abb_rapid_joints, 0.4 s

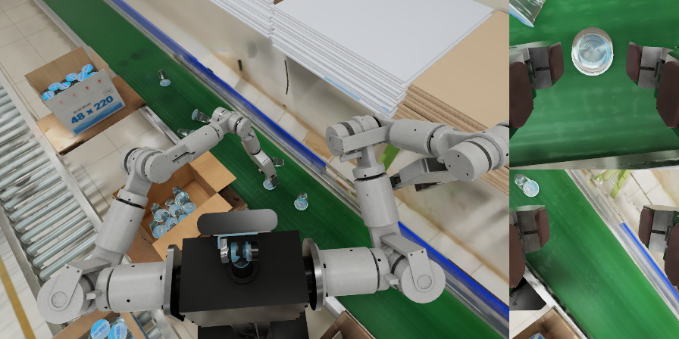R joints -145 -102 99 104 10 147 -158, 260 -511 439, 30 -1 -95, -3 -100 0, 101. L joints -22 114 57 -39 17 -61 -161, 552 -124 73, 13 -22 -97, -86 -51 0, 77. Camera -196 -26 1313, 54 -2 -84, -7 -100 -2
T_ROB_R: MoveAbsJ [-144.6,-101.8,99.0,104.5,10.1,147.4,-157.8], vmax, fine, tool0;
T_ROB_R: g_MoveTo 101.0;
T_ROB_L: MoveAbsJ [-22.3,113.9,56.6,-39.1,17.2,-60.5,-160.6], vmax, fine, tool0;
T_ROB_L: g_MoveTo 77.1;

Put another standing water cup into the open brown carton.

T_ROB_L: MoveAbsJ [-22.3,113.9,56.6,-39.1,17.1,-60.6,-160.6], vmax, fine, tool0;
T_ROB_L: g_MoveTo 9.4;
